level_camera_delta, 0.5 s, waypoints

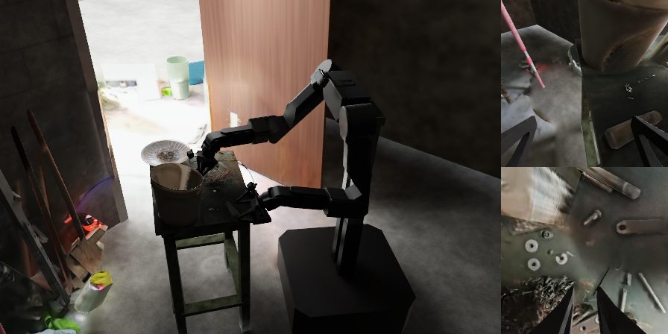R -228 1182 1679, -36 91 -19, -48 -1 88, 23. L -45 1137 1357, -92 38 -6, -8 -2 100, 99. Camera 1211, 0 56 83, 100 0 0

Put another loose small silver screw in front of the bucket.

R503506506500501499501
